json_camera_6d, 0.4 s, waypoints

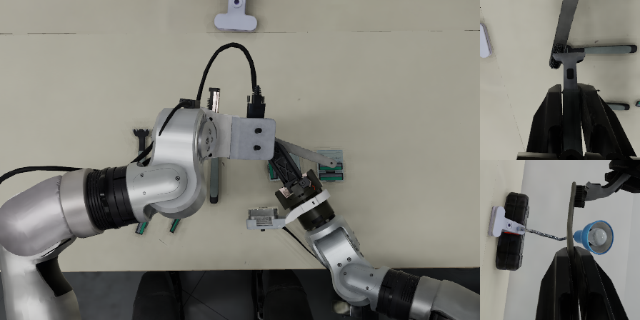R 41 -24 735, -54 -84 7, -14 1 -99, 5. L -39 -38 700, 13 -7 99, -8 99 8, 12. Camera 852, 0 -19 -98
{"right": {"position": [0.041, -0.024, 0.735], "rotation": [-0.828, 0.547, 0.122, -0.141, 0.007, -0.990], "gripper": 0.005}, "left": {"position": [-0.039, -0.038, 0.700], "rotation": [0.989, 0.086, -0.124, -0.077, 0.994, 0.076], "gripper": 0.012}}

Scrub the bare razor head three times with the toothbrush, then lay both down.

{"right": {"position": [0.041, -0.006, 0.736], "rotation": [-0.827, 0.549, 0.122, -0.139, 0.011, -0.990], "gripper": 0.000}, "left": {"position": [-0.039, -0.038, 0.700], "rotation": [0.988, 0.079, -0.131, -0.069, 0.994, 0.081], "gripper": 0.000}}
